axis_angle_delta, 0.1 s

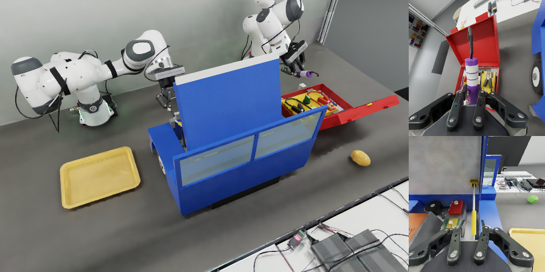R 475 -192 306, 75 1 -66, 1 -100 0, 42. L 440 456 300, 34 53 -78, 20 -85 -49, 30. Camera 1335 -459 1077, -64 29 -71, 41 91 0

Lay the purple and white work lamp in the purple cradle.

right position: 0.0 0.0 0.0; gripper: 4.2
left position: 0.1 3.8 -1.1; rotation: -0.26 0.96 0.04 4.3; gripper: 0.0
